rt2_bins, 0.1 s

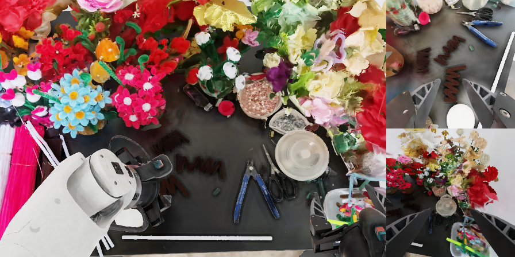R 265 -209 185, 83 9 -55, 13 -99 3, 82. L 326 91 35, 18 -37 -91, -90 -44 0, 48. Camera 100 34 1057, 31 -1 -95, -3 -100 0

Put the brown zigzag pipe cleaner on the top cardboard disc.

0 128 128 128 128 128 128 0 128 129 124 128 128 128 105
